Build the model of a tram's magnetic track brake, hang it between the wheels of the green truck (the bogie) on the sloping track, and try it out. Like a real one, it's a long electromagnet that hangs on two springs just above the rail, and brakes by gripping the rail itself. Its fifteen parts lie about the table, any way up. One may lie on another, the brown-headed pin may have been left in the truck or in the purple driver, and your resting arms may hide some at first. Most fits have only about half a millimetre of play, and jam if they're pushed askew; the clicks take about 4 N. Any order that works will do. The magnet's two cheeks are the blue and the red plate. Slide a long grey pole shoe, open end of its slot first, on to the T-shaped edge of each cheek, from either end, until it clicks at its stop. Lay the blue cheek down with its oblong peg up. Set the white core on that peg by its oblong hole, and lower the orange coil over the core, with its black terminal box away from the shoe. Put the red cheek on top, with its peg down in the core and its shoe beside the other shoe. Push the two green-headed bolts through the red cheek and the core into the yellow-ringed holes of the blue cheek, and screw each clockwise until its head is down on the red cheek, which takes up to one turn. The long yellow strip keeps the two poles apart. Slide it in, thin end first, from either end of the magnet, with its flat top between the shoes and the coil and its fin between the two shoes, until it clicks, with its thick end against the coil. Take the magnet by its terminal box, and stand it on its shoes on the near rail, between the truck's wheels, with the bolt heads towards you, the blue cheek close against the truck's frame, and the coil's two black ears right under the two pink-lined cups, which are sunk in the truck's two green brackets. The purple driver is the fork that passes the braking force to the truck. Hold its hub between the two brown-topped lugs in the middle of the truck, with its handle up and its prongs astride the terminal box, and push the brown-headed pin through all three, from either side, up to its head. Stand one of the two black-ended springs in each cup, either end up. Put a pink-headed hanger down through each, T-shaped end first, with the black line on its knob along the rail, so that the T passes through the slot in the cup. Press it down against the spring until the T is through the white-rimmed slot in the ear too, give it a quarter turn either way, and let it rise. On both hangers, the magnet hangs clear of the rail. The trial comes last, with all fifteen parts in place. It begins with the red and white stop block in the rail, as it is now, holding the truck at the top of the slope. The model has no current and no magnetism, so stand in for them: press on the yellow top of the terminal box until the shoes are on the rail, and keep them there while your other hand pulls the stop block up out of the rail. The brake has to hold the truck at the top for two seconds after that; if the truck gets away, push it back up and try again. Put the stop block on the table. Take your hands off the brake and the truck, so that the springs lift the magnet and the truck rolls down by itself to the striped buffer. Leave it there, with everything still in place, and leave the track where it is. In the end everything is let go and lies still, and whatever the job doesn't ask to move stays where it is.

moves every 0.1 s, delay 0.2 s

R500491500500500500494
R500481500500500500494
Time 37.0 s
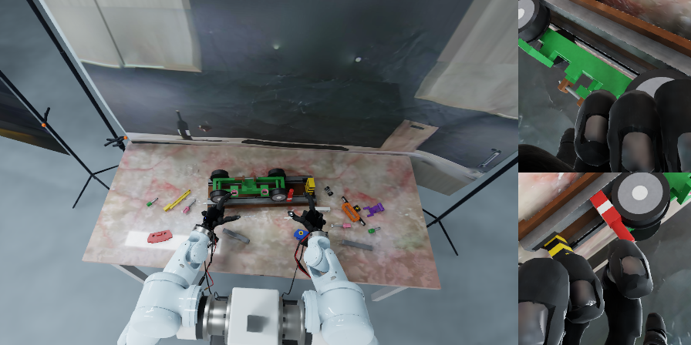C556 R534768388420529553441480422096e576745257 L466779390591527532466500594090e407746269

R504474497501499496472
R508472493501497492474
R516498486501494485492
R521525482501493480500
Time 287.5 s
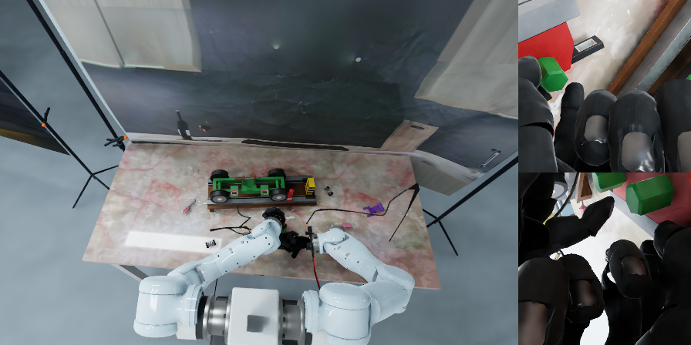C556 R520802364453579540588542520000e600726303 L513797383500600501523499597029e435749309

L502502498
L498502500
R499500500
R499501500
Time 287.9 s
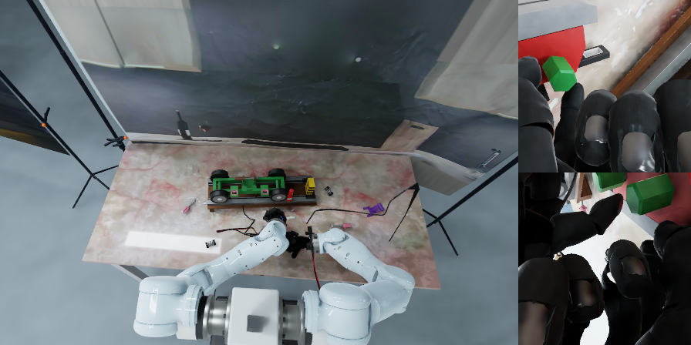C556 R520802364453579540588542520000e600726303 L514798383501600500509500600029e442750308

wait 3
L500500501
hold
hold
L501499501500500500470
L501499501500500500470
L500499500500500500489
L500499500500500500489
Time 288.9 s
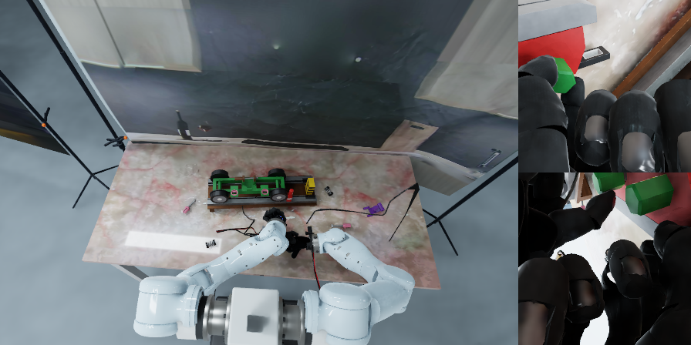C556 R519802364453579540588542520000e600726303 L513798383500600499508501600014e441750308

L500499500500500500489
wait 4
L500501500500511500490
L500503500500520500490
L499503500501528500490
L499502499501533500490
L497502499500540501490
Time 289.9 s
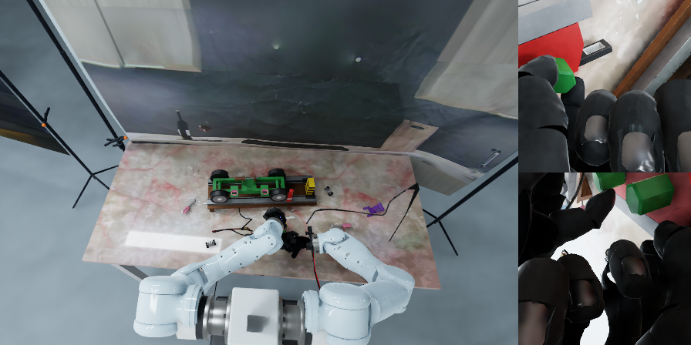C556 R519802364453579540588542520000e600726303 L514799383501600499529500596014e435749310

L497502499500545501490
L496503499501546501490
L497503500500546501490
L497503500500546501490
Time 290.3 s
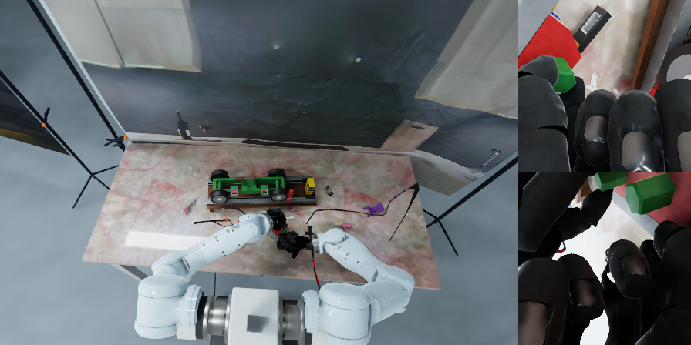C556 R519802364453579540588542520000e600726303 L514799383501600500579500562014e421742319

L496503501500546501490
L496503501499536501490
L497502501499529502490e518469533
L497502501500524502490
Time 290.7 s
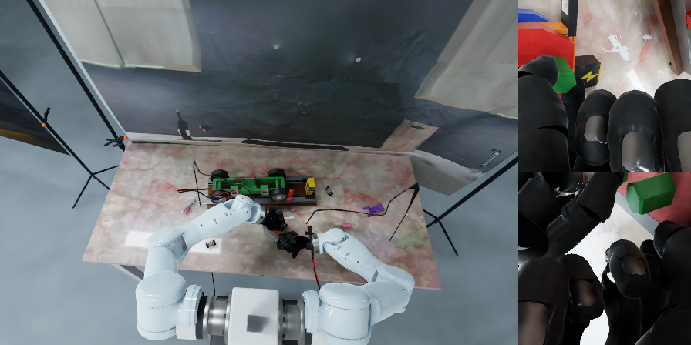C556 R519802364453579540588542520000e600726303 L514799382502600501600498501014e419729334

L498502501500523501490
L498502501500523501490
L499502501500523501490
L499502501500523501490
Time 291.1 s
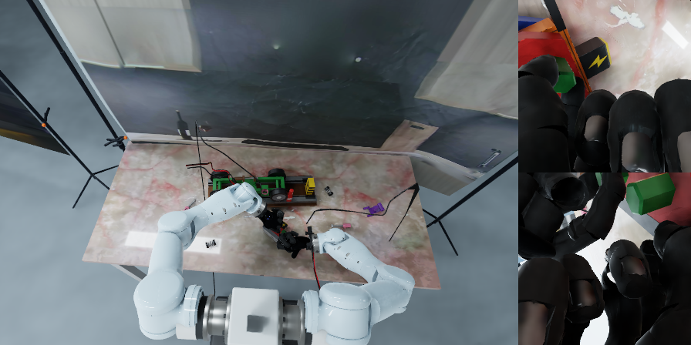C556 R519802364453579540588542520000e600726303 L513799382501600500593499464014e429719344

L499502501500523501490
L500502501500513501490
L500502502501503502490
L499502501
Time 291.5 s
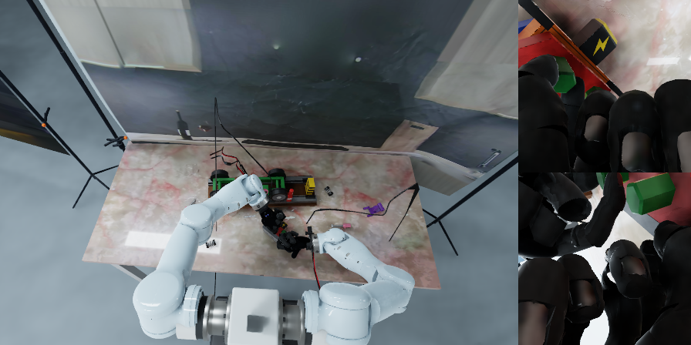C556 R519802364453579540588542520000e600726303 L513799382501600499577499437013e445714348

L499502501
L499502500
L499502500
L499502501
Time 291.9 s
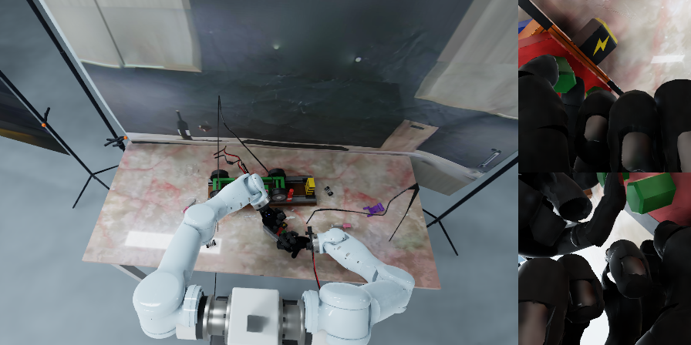C556 R519802364453579540588542520000e600726303 L513799382500600500576500435013e447714348

L499502501
L498502500
L498502500
L498502500
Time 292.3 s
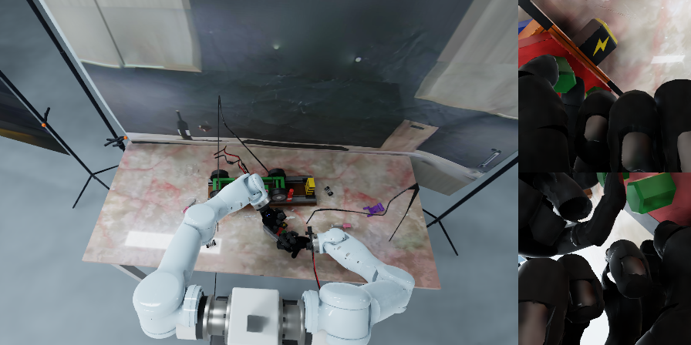C556 R519802364453579540588542520000e600726303 L513799383500600500576500436013e447714348

L498502500
L498502500
L498502500500499500521
L498502500500499500521
L498502500500500500513
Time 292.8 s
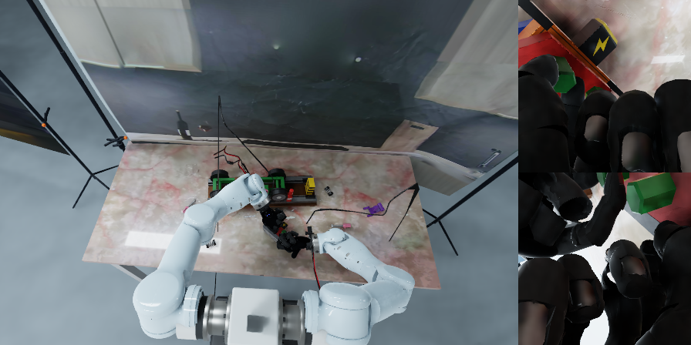C556 R519802364453579540588542520000e600726303 L513799383500600500576500436014e447714348

R500501500
hold
hold
hold
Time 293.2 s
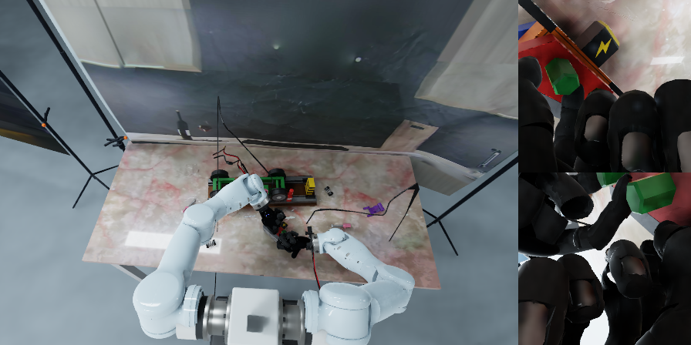C556 R519802364453579540588542520000e600726303 L513800383500600501577500436029e445714347

L500499500499489500500
L501497500499479500500
L498493498500468500500
L501490497500459499500
L501491495500453498500
L500492495499448498500e463548448
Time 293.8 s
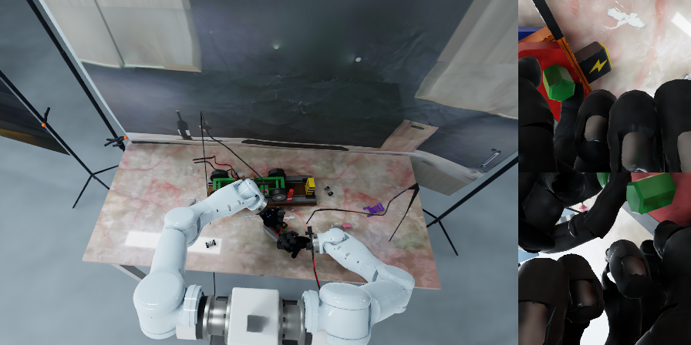C556 R519802364453579540588542520000e600726303 L513799384499600501595502467029e430719345

L498494495499442499500e479549444
R500502500 L496495495498437500500e495550441
L495497493497433500500e513549442
L496497490496431499500e531545447
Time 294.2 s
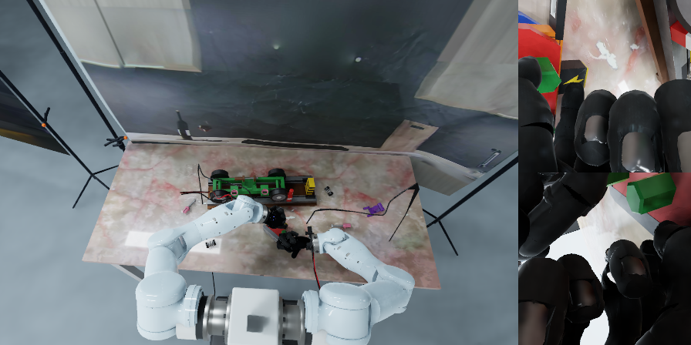C556 R519802364453579540588542520000e600726303 L515798385500600503599499516029e418731333

R500501500 L499500486495438497500e541535457
R500500500 L504504486496450496500e545524470
L507505491498469498500
L504505496498479499500
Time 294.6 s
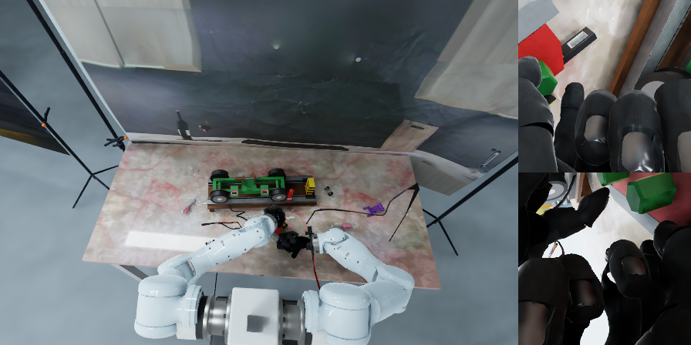C556 R519802364453579540588542520000e600726303 L513797385498600502546499589029e428746314

L501504498499489499500
L501502499499497500500
hold
R500501500
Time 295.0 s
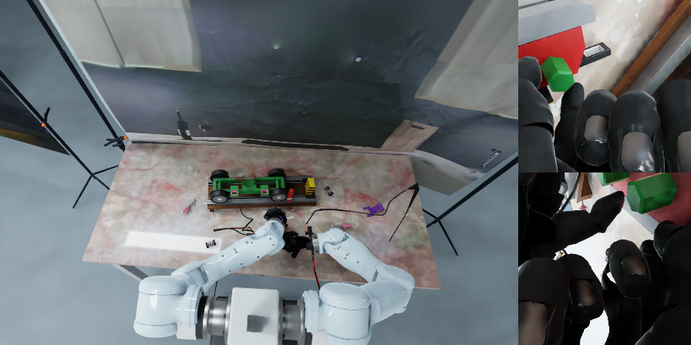C556 R519802364453579540588542520000e600726303 L514798383500600500521500598029e438749310

hold
R500502500
hold
hold
R500501500
R500500500 L501500501
R500499500 L502499501501500499500
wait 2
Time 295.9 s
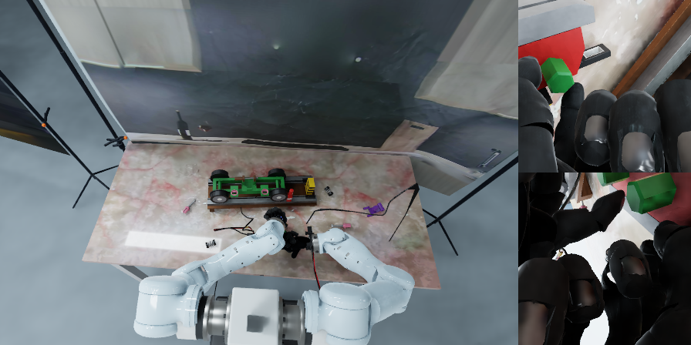C556 R519802364453579540588542520000e600726303 L514798384500600500521500598029e438749310

R500501500 L500500500500500500470
L500500500500500500470
R500502500 L499500500500500500489
L499500500501500500489
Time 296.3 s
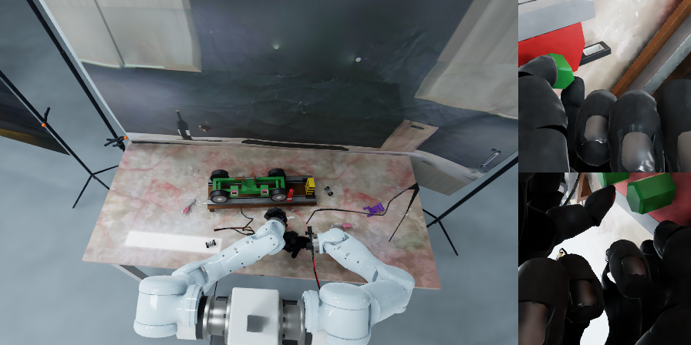C556 R519802364453579540588542520000e600726303 L514798384500600500521500598014e438749310

R500501500 L499500500501500500489
R500500500
hold
hold
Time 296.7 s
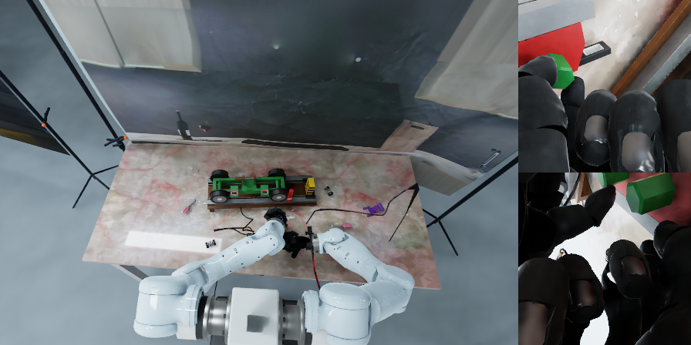C556 R519802364453579540588542520000e600726303 L514798384500600501521499598014e437749310

hold
L500502500500510500490
L500503500500520500490
L498503499500523501490
L500500500500500500490
L500500500500500500490
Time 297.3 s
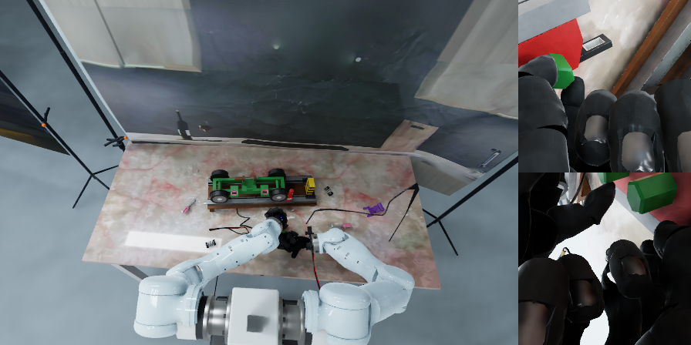C556 R519802364453579540588542520000e600726303 L515798384501600501535499594014e433749311

R500501499 L503501498499506500490
L501500498499503500490
R500501500 L501500498
R500502500 L501501498
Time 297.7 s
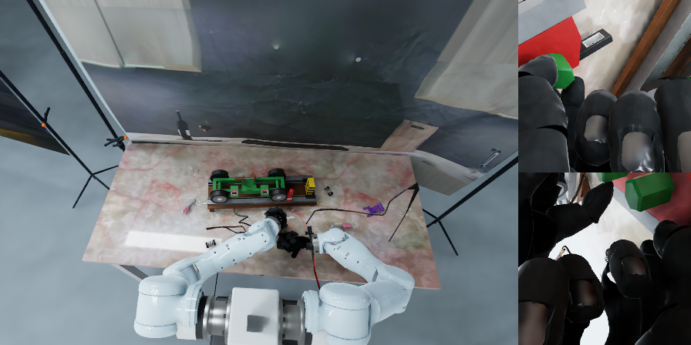C556 R519802364453579540588542520000e600726303 L515798384501600501542498591014e431748312

L501501499500501500521
L501500499500501500521
L501500498500501500512
hold
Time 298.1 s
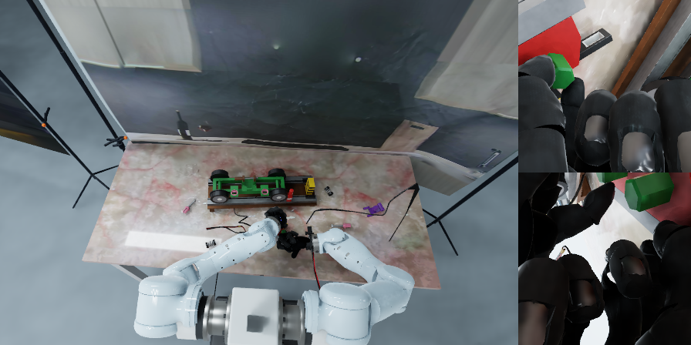C556 R519802364453579540588542520000e600726303 L515798384501600501542498591022e431748312

hold
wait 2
L501492499
L501483500
L501473502
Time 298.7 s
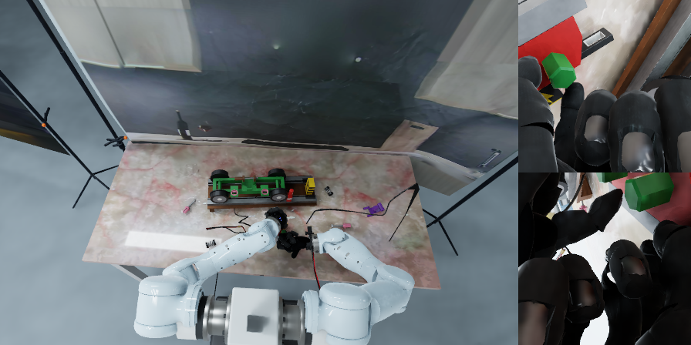C556 R519802364453579540588542520000e600726303 L515798384501600501543498590029e430748312

L500469502
L500474502
L500481502
R500492500 L490488500
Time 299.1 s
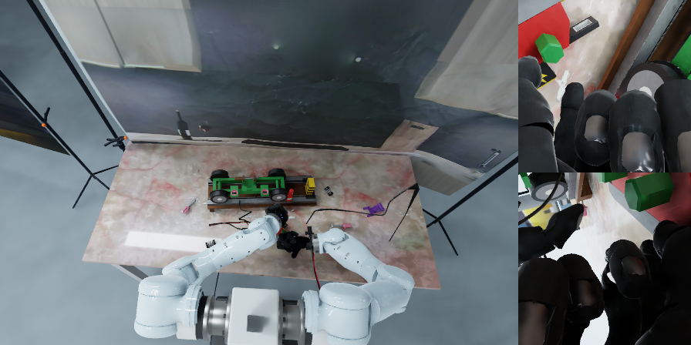C556 R519802364453579540588542520000e600726303 L515788383501600501543499590029e430747314

R500483500 L481491500
R500473504496503500540 L467492499
R500467509490507500540 L460490498
R502477514485510499527 L453488498
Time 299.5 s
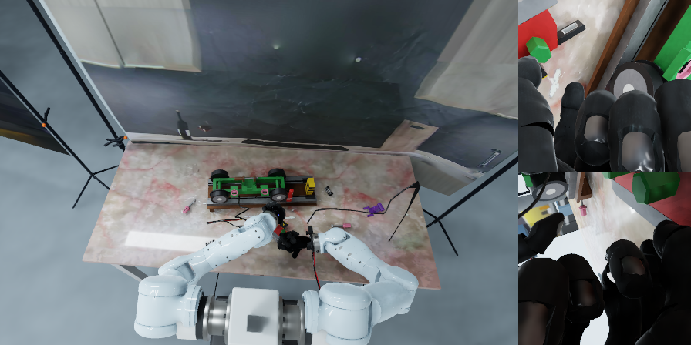C556 R520799364455580539589541518008e602724302 L510783383501600501543498590029e425746313

R503488517481512498508 L450486498
R504495517479512498500 L449486498
R504496518479512498500 L449486498
R503497519479513497500 L448486498
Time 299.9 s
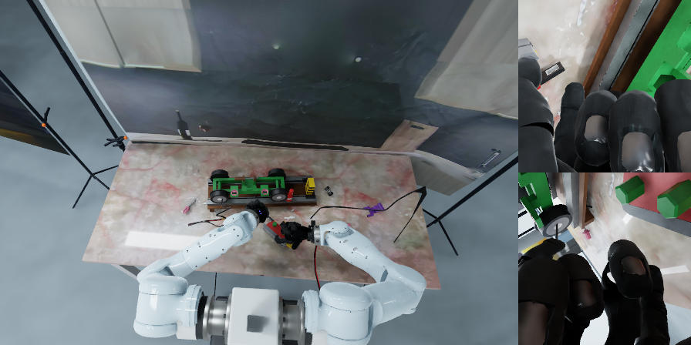C556 R522793369462590523591540493041e605720302 L491779382501600501543499590029e410743309

R504496519480513497500 L448486498
R504496518480513498500 L448486498
R504496519479513498500 L448486498
R504497519479513498500 L447486499
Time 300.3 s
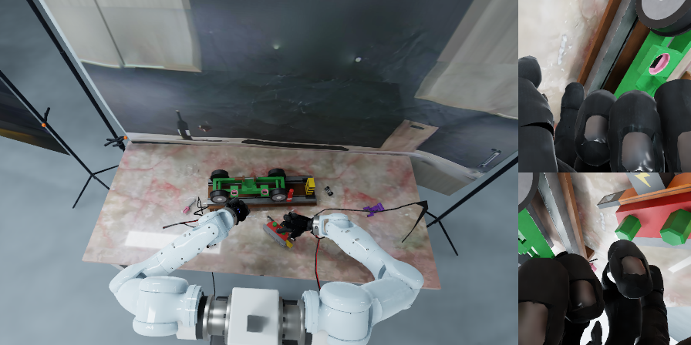C556 R525793375468595498588529463041e603720305 L471773381502600501543499590029e393734302

R504496520480513498500 L447486498
R504497517483511498500 L454488499
R503497516486510498500 L461491499e480469483
R502497512490507499500 L472494499e487477488
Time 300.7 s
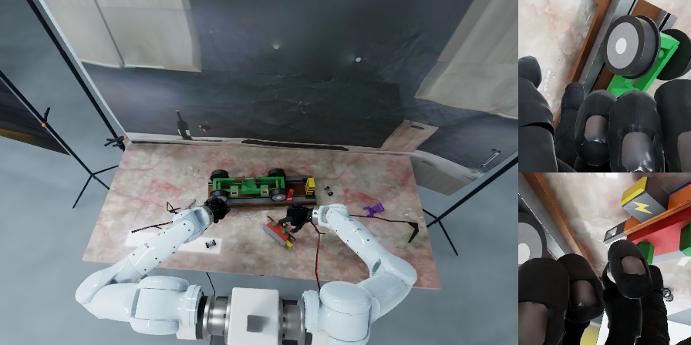C556 R527793381469591473580510441041e600722309 L451768381502600501543498590029e378721294

R500496509494505500500 L479495499
R499497506497503500500 L489497500
R498497504 L496499501
R498496503
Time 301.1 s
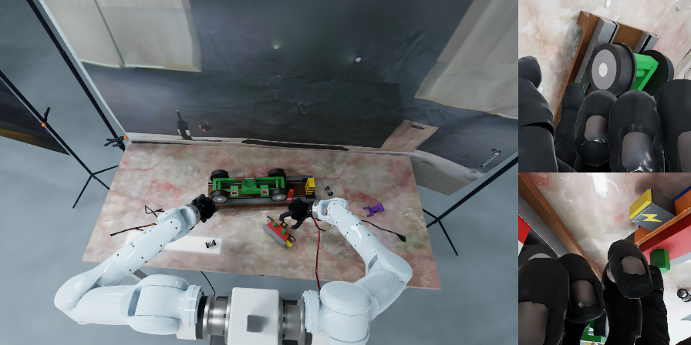C556 R528793384468587463574499433041e598722312 L441766381501600501543498590029e372711290

R498497503
R498497503
R498497503
R498496502
R498496502
R498497502
R498497502
R498497502
R498497502
R498497502
R498497502
R498497502
R499498502
hold
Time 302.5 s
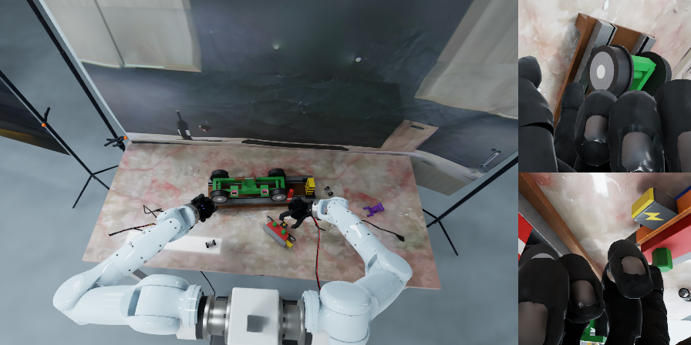C556 R528793385467587463574499433041e597722313 L440765381501600501543498590029e372710289

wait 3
R498504503
R497508505
R496515506
R496519507500500501500
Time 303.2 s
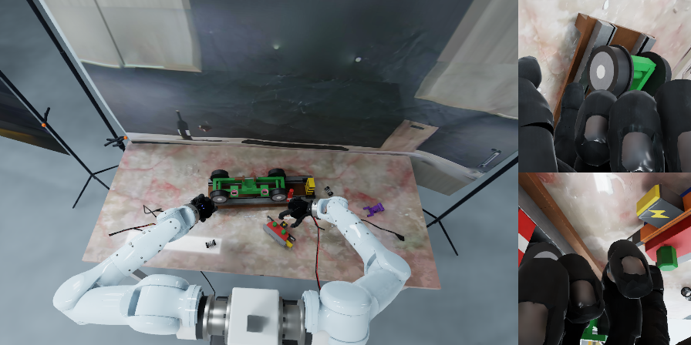C556 R527793386467587464574500432041e596723313 L440765381501600501543498590029e372710289

R498514505
R500512502e495498508
R498512501e495498508
R498513499
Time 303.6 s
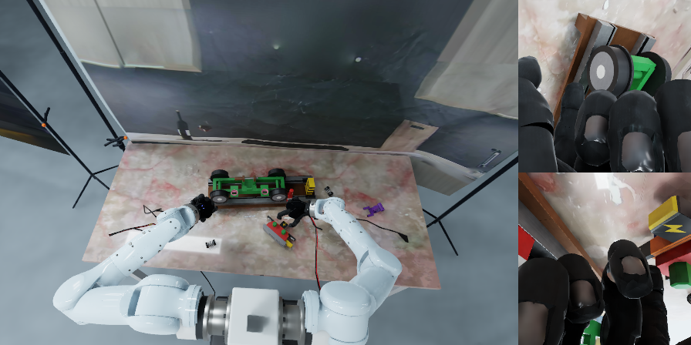C556 R526799388465587464574501432041e592725317 L440765381501600501543498590029e372710289

R499511499
R500509499
R499509498
R499509497
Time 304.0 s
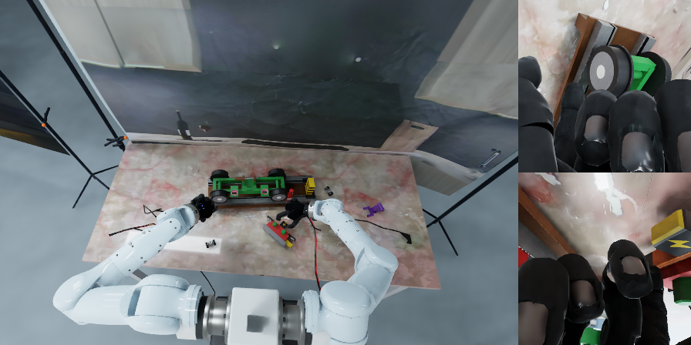C556 R525803389466587464574501432041e590725319 L440765381501600501543498590029e372710289

R499508497
R500506498
R500505498e500497504
R500503499e500496504
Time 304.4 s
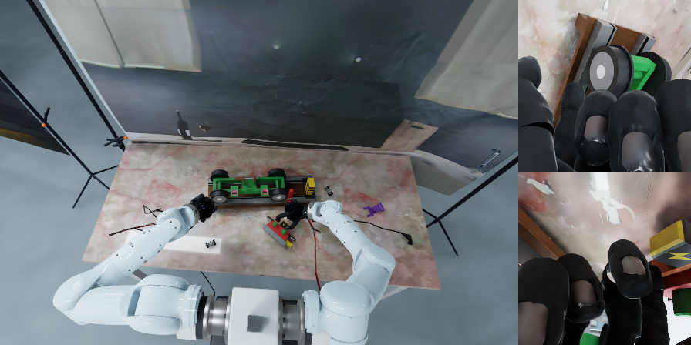C556 R525805388466587464574501432041e589726319 L440765381501600501543498590029e372710289

R502502499
R501501500500500499460
R501501499500500500460
R501501499500500500476
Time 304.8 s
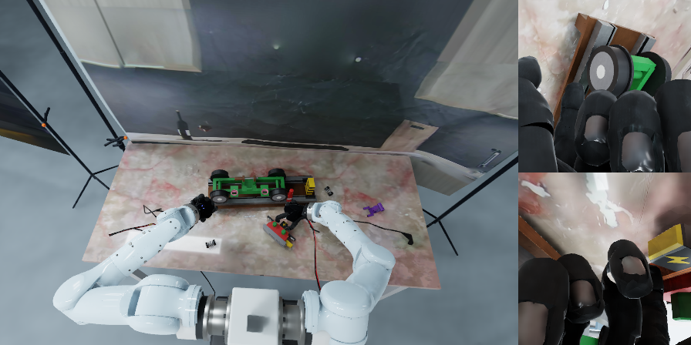C556 R524806388466587464574501433034e589725320 L440765381501600501543498590029e372710289

R501501499500500500476
R501501500500500500476
hold
hold
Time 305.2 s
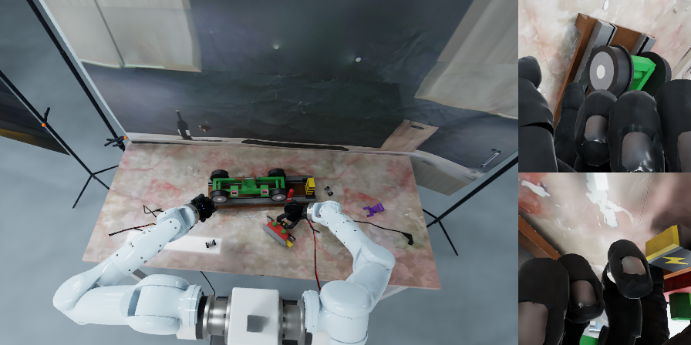C556 R524806388466587464574501433027e589725320 L440765381501600501543498590029e372710289

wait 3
R500498498503500496490 L504500506501499494500
R499494497507500493490 L509500512503498489500
R497489495511500491490 L514501519505497483500
R494485493514500489490 L518502524506497478500
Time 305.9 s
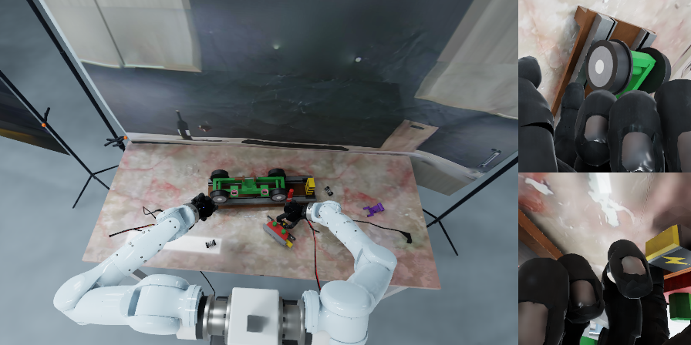C556 R525806388469589467574501432027e591725319 L442765382507600503542495591029e373712289

R492483491516499487490 L516503523505497478500
R490482490517499486490 L514503521504497481500
R488482488517499486490 L510502516503498486500
R486482486517499487490 L508502511502499490500
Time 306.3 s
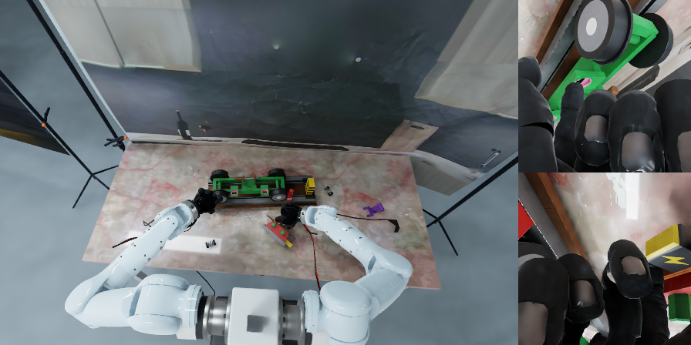C556 R524801386488598487573500432027e599721312 L449765392536593511534476591029e377719288

R485482485517499487490 L504501505501500495500
R485482484516499487490 L502501501
R484483484516499486490
R484484484517499486490
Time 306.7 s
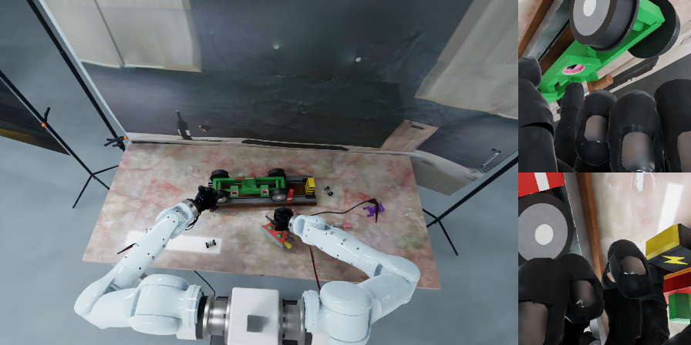C556 R521795383512598513573500432027e602720308 L452766396546588514530470591029e380724288

R482486482516499487490
R483488481516500487490
R484489482516499487490
R484489481516499487490
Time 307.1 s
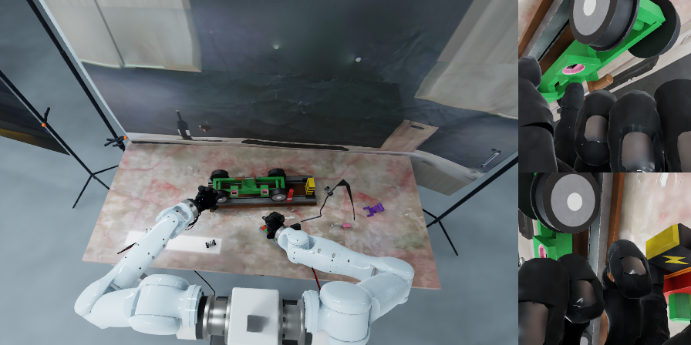C556 R516788378534586537573500432027e599723309 L452766396546588514530470591029e380724288

R483480491512495491490
R481472498507490495490
R480474514508485498490
R475487520508480500490
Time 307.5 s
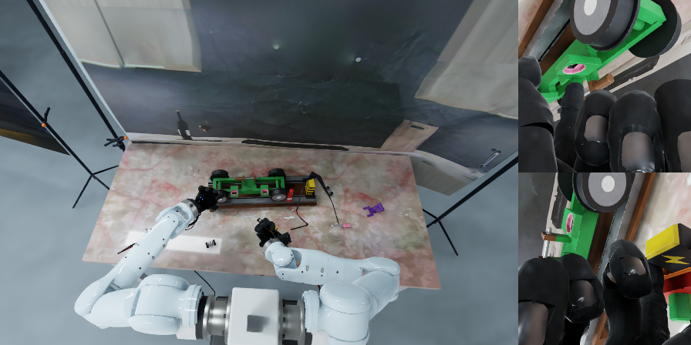C556 R510782374545571555576501436027e594727311 L452766395546588514530470591029e380724288

R478494523508479499490
R479495524508479498490
R479494524508479498490
R478494525508479499490e497492512
